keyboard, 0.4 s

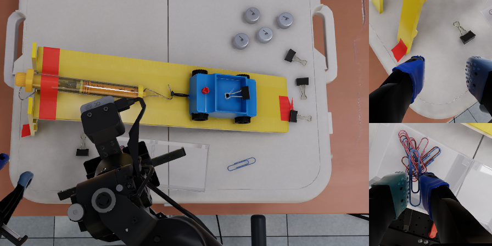R -98 566 33, -10 96 26, 94 1 34, 9. L -252 544 20, 42 68 61, 82 0 -57, 37. Camera 638, -2 99 16, 100 2 0

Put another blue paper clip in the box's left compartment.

R> a1 f17 s1 x3
